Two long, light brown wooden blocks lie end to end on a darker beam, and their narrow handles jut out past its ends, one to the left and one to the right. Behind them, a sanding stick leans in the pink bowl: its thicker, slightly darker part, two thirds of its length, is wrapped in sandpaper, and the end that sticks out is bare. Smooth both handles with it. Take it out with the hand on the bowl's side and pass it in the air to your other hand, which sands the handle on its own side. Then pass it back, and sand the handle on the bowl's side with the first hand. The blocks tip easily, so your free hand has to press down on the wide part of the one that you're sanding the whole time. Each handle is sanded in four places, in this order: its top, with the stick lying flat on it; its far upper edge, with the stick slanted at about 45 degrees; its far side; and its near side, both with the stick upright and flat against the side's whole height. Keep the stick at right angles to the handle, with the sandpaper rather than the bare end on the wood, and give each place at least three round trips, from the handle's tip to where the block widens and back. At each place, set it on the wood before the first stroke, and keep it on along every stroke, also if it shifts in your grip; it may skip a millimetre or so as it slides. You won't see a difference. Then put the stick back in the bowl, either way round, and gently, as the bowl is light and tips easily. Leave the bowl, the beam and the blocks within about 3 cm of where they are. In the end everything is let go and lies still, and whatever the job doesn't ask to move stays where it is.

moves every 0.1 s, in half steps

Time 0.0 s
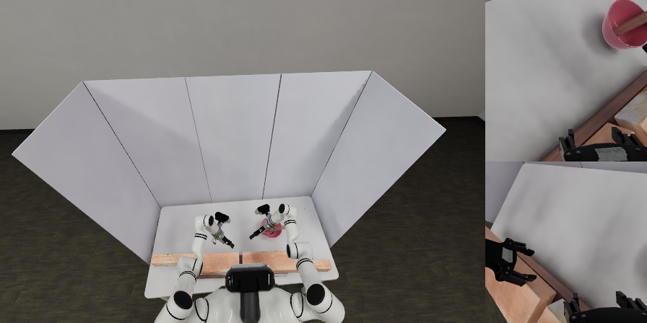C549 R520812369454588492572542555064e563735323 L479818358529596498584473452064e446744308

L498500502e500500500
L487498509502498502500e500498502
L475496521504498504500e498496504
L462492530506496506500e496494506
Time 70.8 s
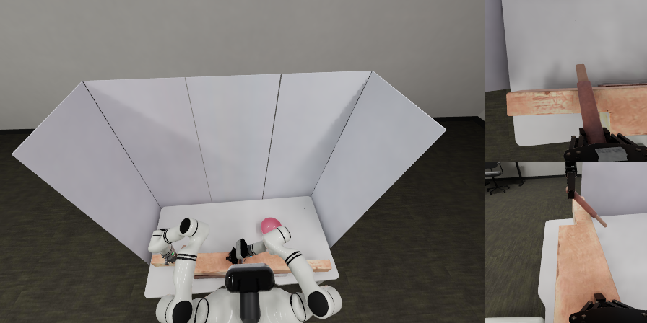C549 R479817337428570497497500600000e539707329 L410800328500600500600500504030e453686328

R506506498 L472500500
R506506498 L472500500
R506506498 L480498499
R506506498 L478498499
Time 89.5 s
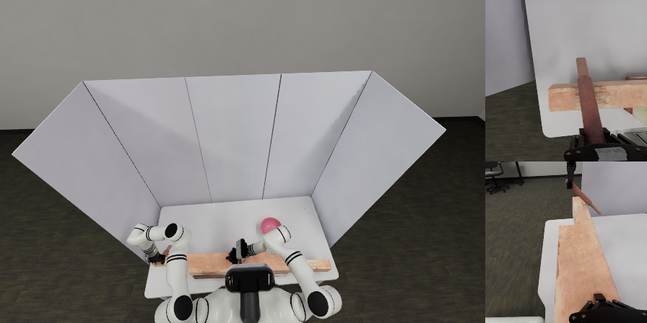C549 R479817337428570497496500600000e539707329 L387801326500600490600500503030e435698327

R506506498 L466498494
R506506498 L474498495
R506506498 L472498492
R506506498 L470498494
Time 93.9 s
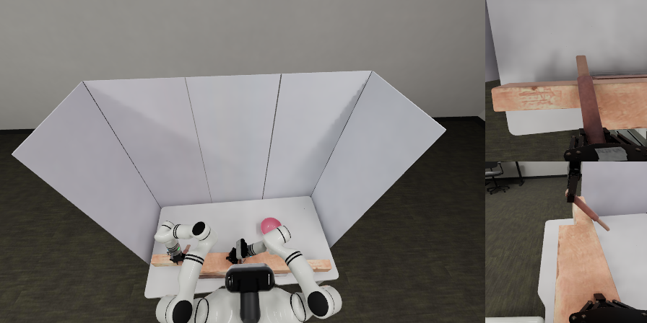C549 R479817337428570497496500600000e539707329 L418801327501599487600500504030e463696328

R506506498 L518500501
R506506498 L494500498
R506506498 L476502495
R506506498 L478502495
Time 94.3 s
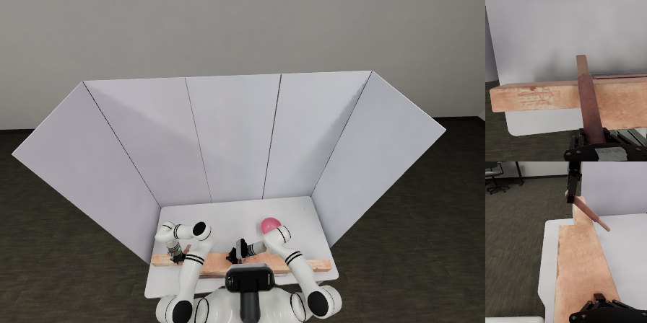C549 R479817337428570497496500600000e539707329 L417801327501599487600500503030e463696328

R506506498 L478500497
R506506498 L472500496
R506506498 L468498496
R506506498 L468498496
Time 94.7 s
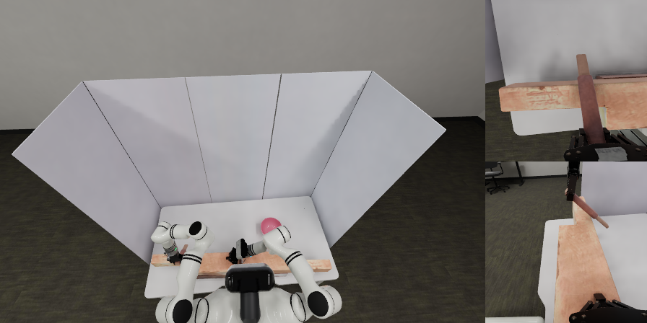C549 R479817337428570497496500600000e539707329 L412801327500599487600500503030e459697328

R506506498 L468498496498500500490
R506506498 L468500496
R506506498 L468500496
R506506498 L474498495
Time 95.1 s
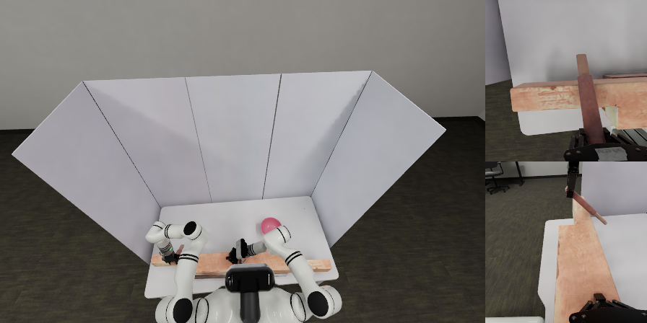C549 R479817337428570497496500600000e539707329 L406801326500599486600500503030e453698329

R506506498 L474498495
R506506498 L472498496
R506506498 L466498496
R506506498 L468498496
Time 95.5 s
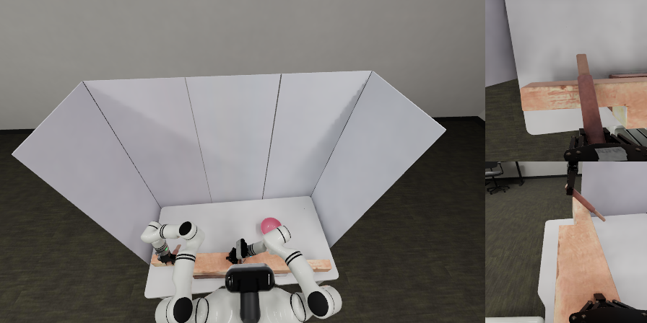C549 R479817337428570497496500600000e539707329 L401801326500599486600500503030e448699329

R506506498 L468498494
R506506498 L468500494
R506506498 L466500494
R506506498 L472498494
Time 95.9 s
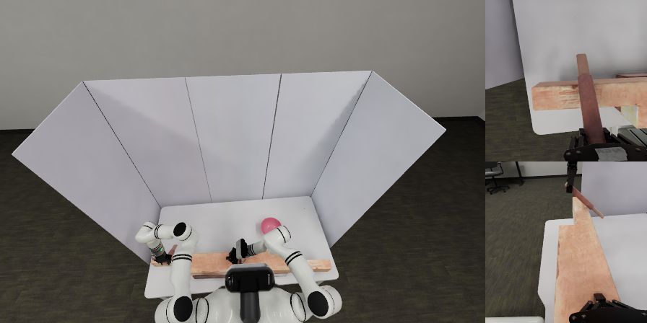C549 R479817337428570497496500600000e539707329 L395801326501599486600500503030e443700329

R506506498 L472498494
R506506498 L470498496
R506506498 L466498494498498502490
R506506498 L468498494
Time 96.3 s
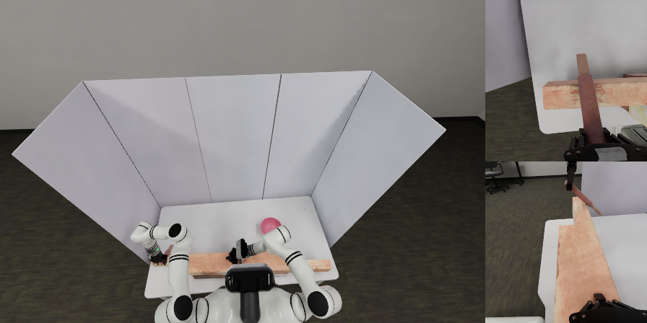C549 R479817337428570497496500600000e539707329 L390801326500599486600500503030e438701328

R506506498 L468498494
R506506498 L466498494
R506506498 L468498494
R506506498 L474498495
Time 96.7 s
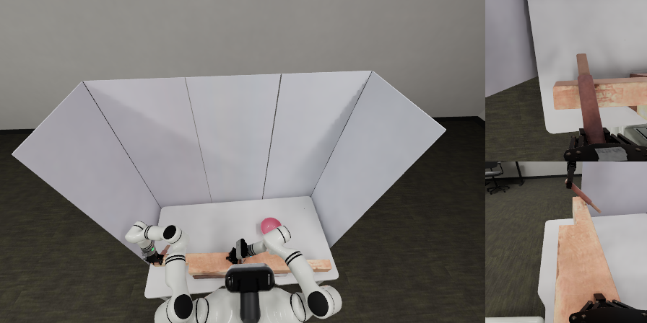C549 R479817337428570497496500600000e539707329 L384802326500599485600500503030e432702327

R506506498 L474498493
R506506498 L474498495
R506506498 L476496495
R506506498 L478496493
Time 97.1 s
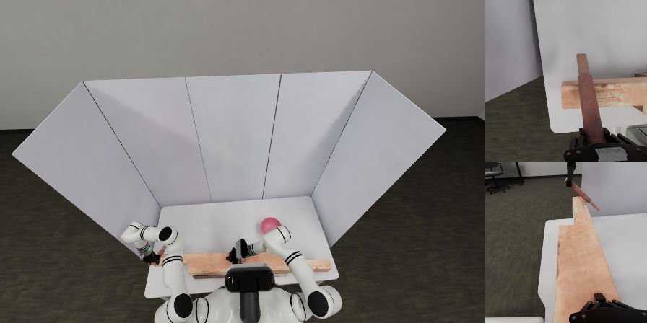C549 R479817337428570497496500600000e539707329 L380801326500599486600500503030e428703325

R506506498 L480498493
R506506498 L482498495
R506506498 L484498495
R506506498 L484498495
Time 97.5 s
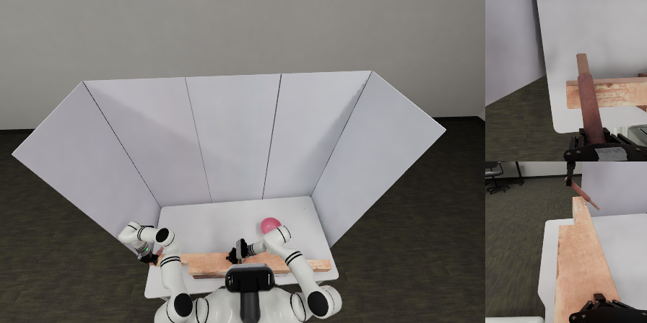C549 R479817337428570497496500600000e539707329 L377802326500599486600500503030e425703324

R506506498 L484498493
R506506498 L486498493
R506506498 L488498495
R506506498 L488498495
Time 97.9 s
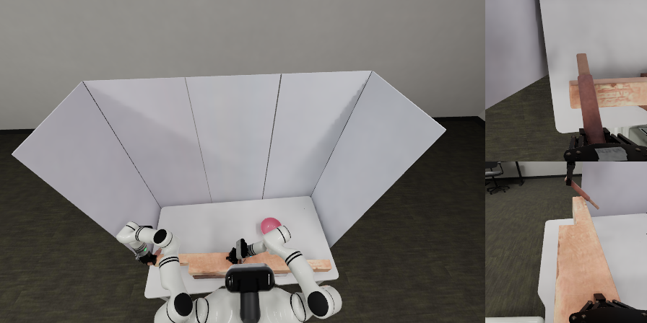C549 R479817337428570497496500600000e539707329 L375802326500599486600500503030e423704323

R506506498 L488496495
R506506498 L488496493
R506506498 L490498493
R506506498 L492498496
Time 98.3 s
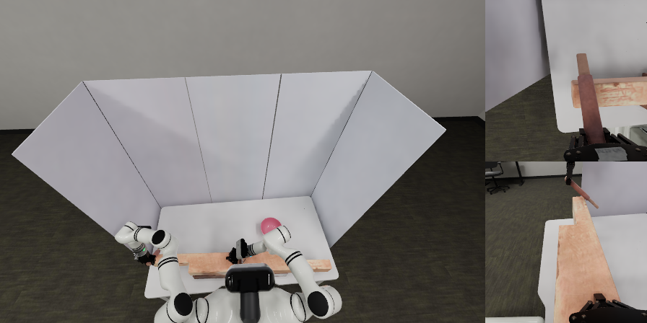C549 R479817337428570497496500600000e539707329 L374801325500599485600500503030e422704322

R506506498 L492498496
R506506498 L490498495
R506506498 L490498495
R506506498 L492498496
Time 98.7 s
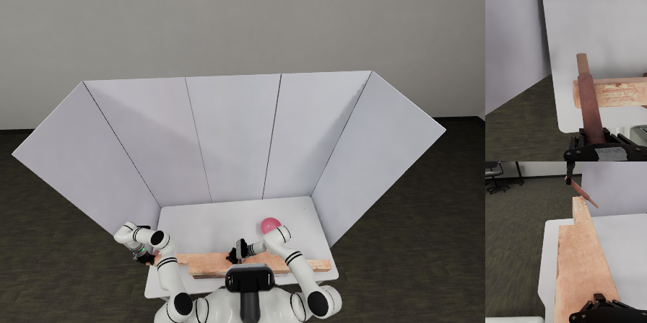C549 R479817337428570497496500600000e539707329 L373802325500599486600500503030e421704322

R506506498 L492498494
R506506498 L492498494
R506506498 L490498495
R506506498 L490498495
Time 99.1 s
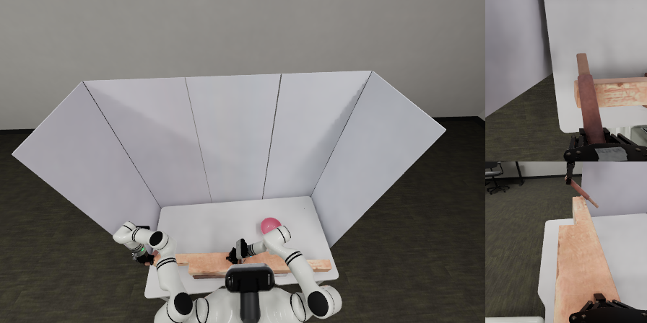C549 R479817337428570497496500600000e539707329 L372802325500599486600500503030e420705321

R506506498 L492496496
R506506498 L496496496
R506506498 L496498496
R506506498 L496498496
R506506498 L496498496
R506506498 L498498496
R506506498
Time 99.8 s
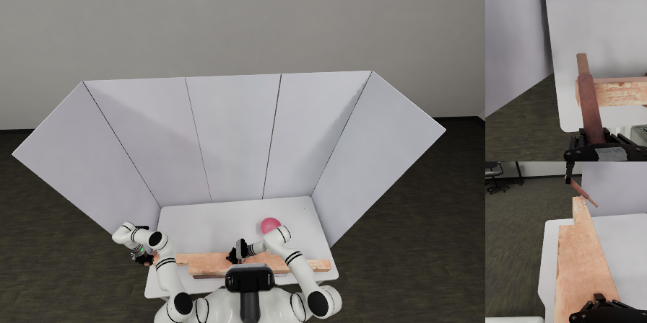C549 R479817337428570497496500600000e539707329 L371801325500599485600500503029e419705321

R506506498
R506506498
R506506498
R506506498
R506506498
R506506498
R506506498
R506506498 L510498507506488500490
R506506498 L519498515516478503490
R506506498 L521500521516482503490
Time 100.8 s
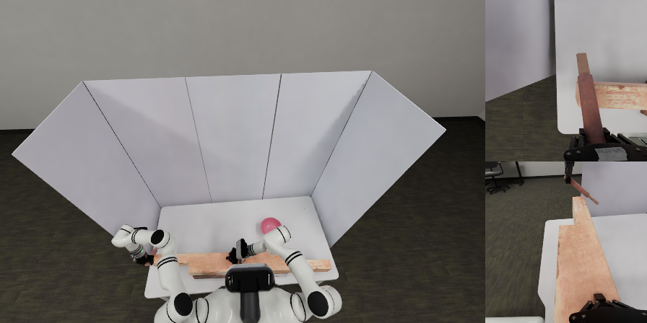C549 R479817337428570497496500600000e539707329 L373801325500600491599502513029e422702323

R506506498 L525500523516480501490
R506506498 L527502525518474501490
R506506498 L519502519514482501490
R506506498 L521502521514482499490
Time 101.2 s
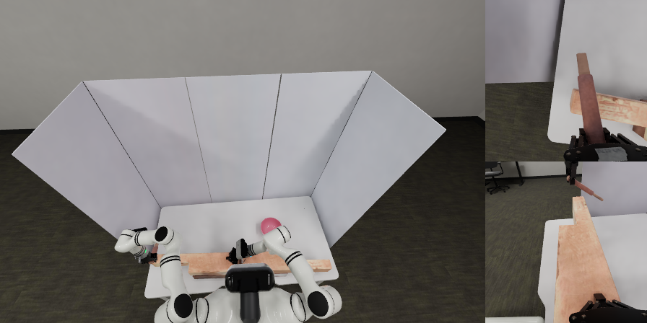C549 R479817337428570497496500600000e539707329 L377801328500600501596500528029e426699325

R506506498 L523502523518474499490
R506506498 L519502519514480501490
R506506498 L517502519514480499490
R506506498 L523502523518474497490
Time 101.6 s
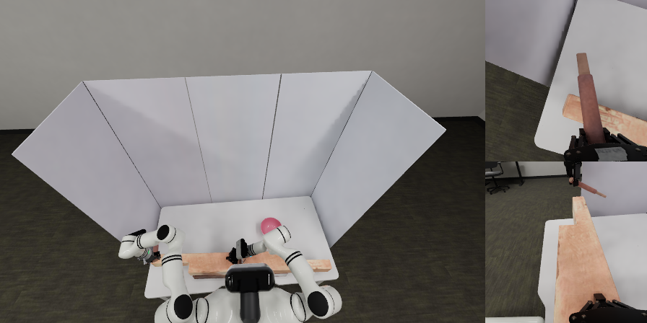C549 R479817337428570497496500600000e539707329 L381801331500599511590495544029e429697326

R506506498 L515500517512482499490
R506506498 L513498521514480499490
R506506498 L521500525518472495490
R506506498 L513500517512482497490
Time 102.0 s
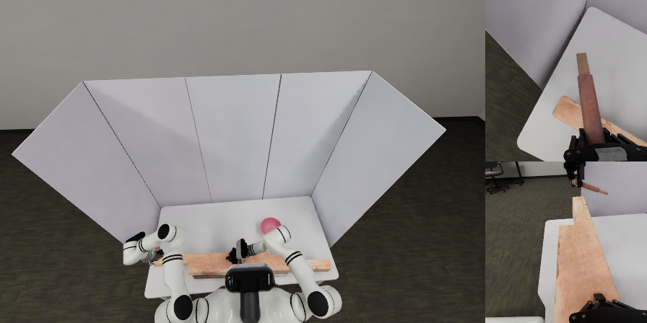C549 R479817337428570497496500600000e539707329 L385801334500598520582489556029e430695326

R506506498 L509500519512480497490
R506506498 L517500525518472493490
R506506498 L519500525521468491490
R506506498 L515498525519466491490
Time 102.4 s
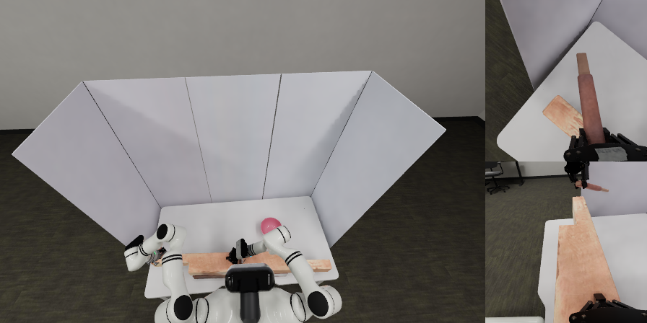C549 R479817337428570497496500600000e539707329 L388802338499595532568477570029e430693326

R506506498 L513498525519466491490
R506506498 L513500525519468489490
R506506498 L509500521519468487490
R506506498 L507500520519468487490
